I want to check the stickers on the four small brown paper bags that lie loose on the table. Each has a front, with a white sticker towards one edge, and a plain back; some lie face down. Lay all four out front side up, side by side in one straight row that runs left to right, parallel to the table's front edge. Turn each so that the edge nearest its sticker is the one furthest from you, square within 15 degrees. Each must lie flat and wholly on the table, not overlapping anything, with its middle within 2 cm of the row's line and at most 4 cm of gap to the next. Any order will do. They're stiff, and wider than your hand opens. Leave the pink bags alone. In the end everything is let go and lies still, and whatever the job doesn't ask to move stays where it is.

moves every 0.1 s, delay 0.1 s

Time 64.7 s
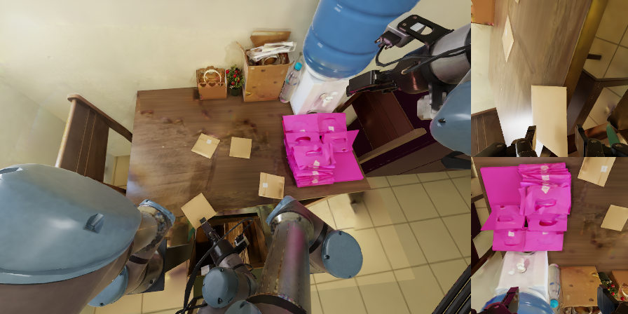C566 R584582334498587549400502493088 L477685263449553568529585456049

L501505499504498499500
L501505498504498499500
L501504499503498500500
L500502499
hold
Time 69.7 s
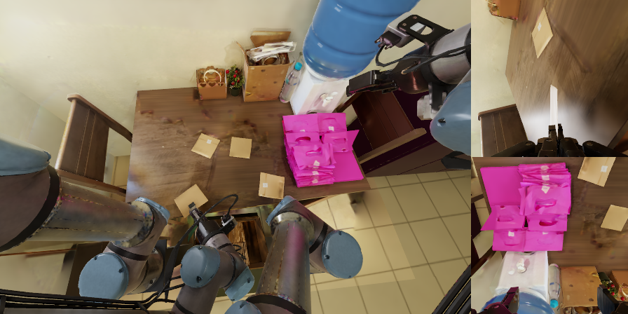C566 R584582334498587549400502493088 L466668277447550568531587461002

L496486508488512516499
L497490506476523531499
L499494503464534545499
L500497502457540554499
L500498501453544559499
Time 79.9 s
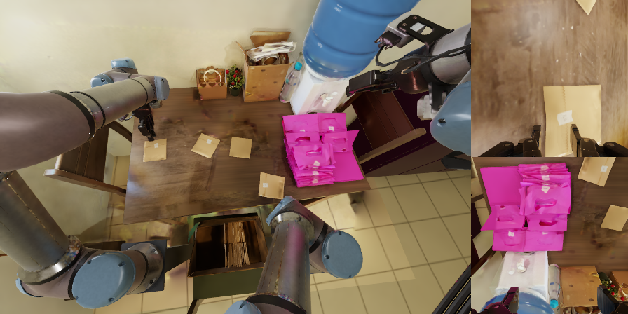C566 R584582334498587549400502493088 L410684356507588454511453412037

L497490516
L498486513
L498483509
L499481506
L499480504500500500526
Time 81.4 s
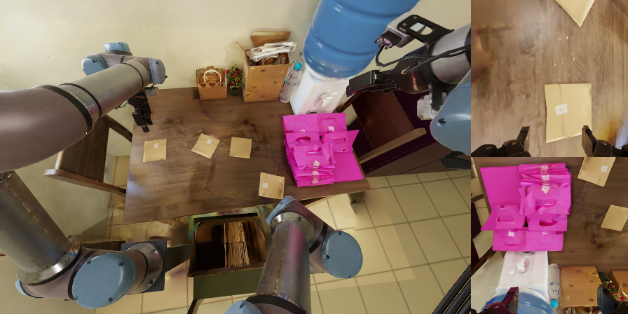C566 R584582334498587549400502493088 L410673362506588453510453412063

hold
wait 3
L500500500502519490500
L500500500503539480500
L500500500504558470500
L500501500505571463500
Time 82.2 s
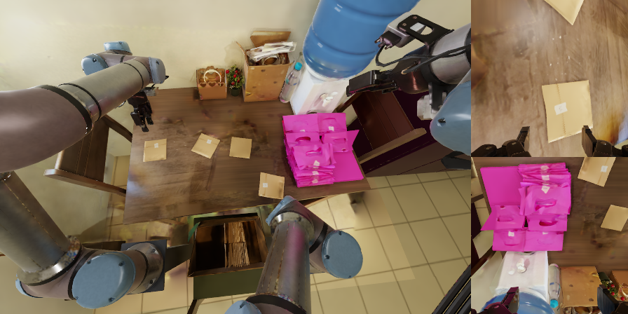C566 R584582334498587549400502493088 L410673362506588454495454411063

L500501500506577460500
L500501500506580458500
L500501500506583457500
L500501500506585456500
L500501499506587455500
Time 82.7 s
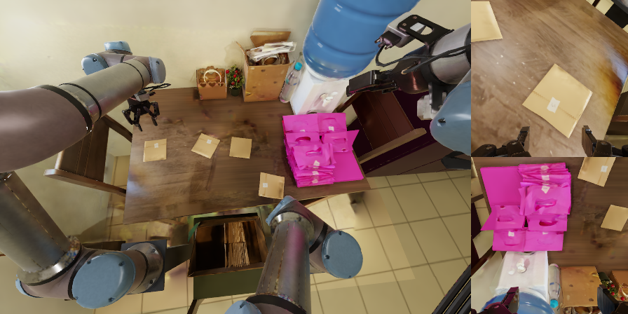C566 R584582334498587549400502493088 L410673362506589454422475442063

L500501499506589454500
L500501499506590453500
L500501499506592452500
L500501499505574461500
L499501499504556470500
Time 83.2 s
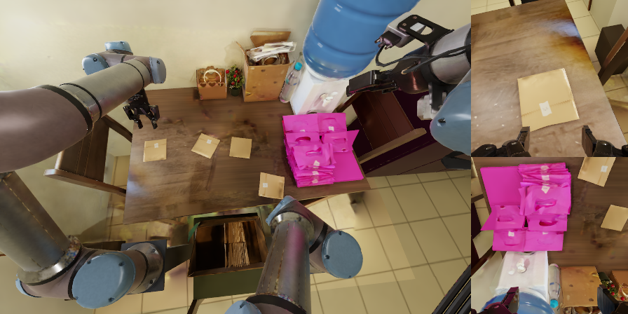C566 R584582334498587549400502493088 L410673362506589454402515516063

L499501499502539480500
L499501499501522488500
L499501499500511494500
L500501499500505497500
L505503500501504498500
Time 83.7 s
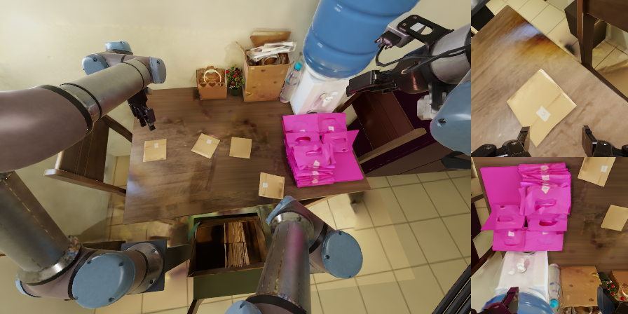C566 R584582334498587549400502493088 L410673362506588454421533552063

L521507503504510498500
L546513504508519496500
L574518504512531494500
L601522501517543492500
L623525494520553490500
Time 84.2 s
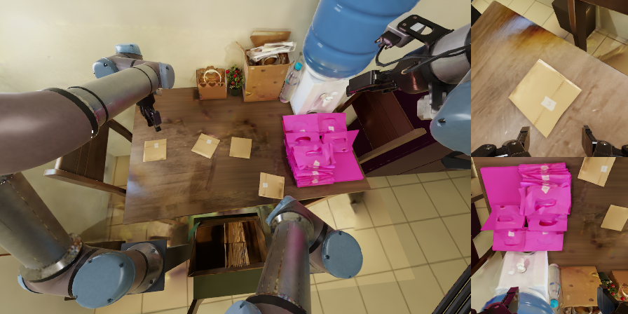C566 R584582334498587549400502493088 L419676363503591458432533566063

L601520492517543492500
L611520483518548491500
L616518473519551490500
L625517463520556489500
L599513467516545492500
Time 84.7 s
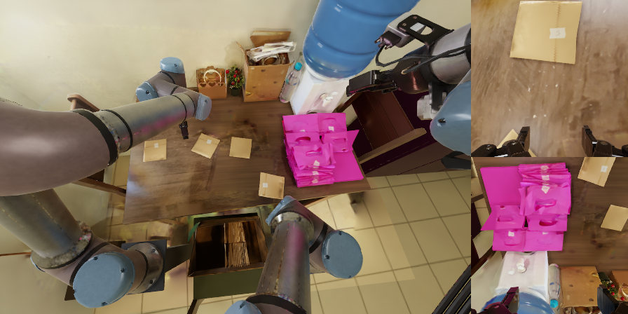C566 R584582334498587549400502493088 L453682360495597477478522595063

L595510461516545492500
L585508458514542492500
L577506458513538492500
L561504464511531494500
L541502474507521496500
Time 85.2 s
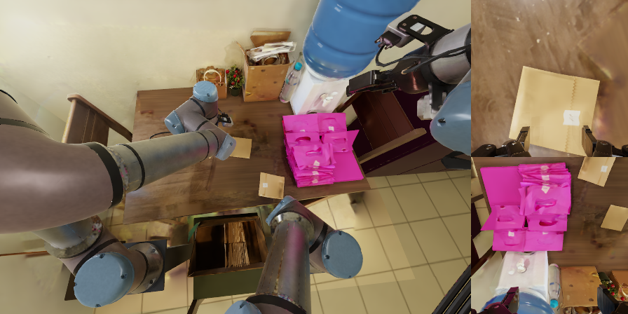C566 R584582334498587549400502493088 L481685348498600495527505596063

L524501484504512498500
L512500491502506499500
L506500495
L502500497
hold
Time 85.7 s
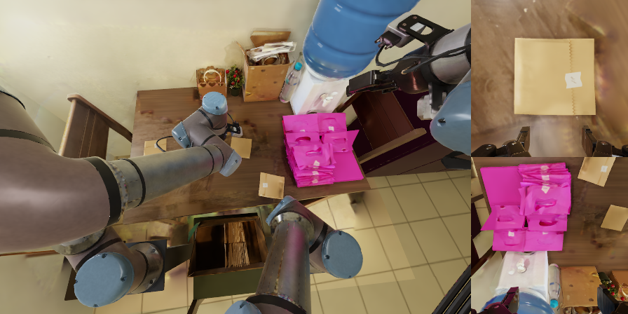C566 R584582334498587549400502493088 L489686343500600500541500591063

hold
hold
hold
hold
hold
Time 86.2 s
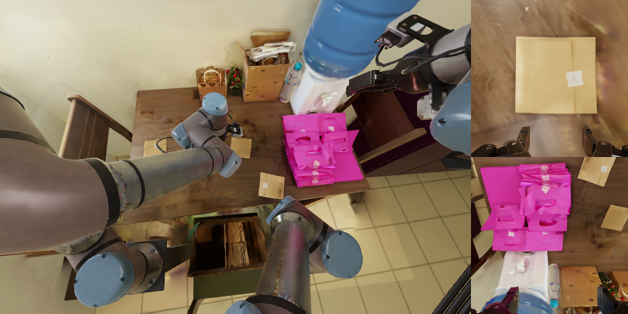C566 R584582334498587549400502493088 L489686343500600500541500591063

L500505501
L500509501
L500512501
L500515500
L499513500
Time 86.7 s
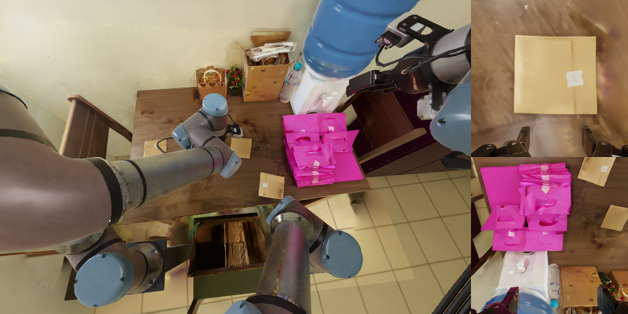C566 R584582334498587549400502493088 L489687343500600500540500592063

L499512500
L498509501
L497507501
L495505502
L494504502
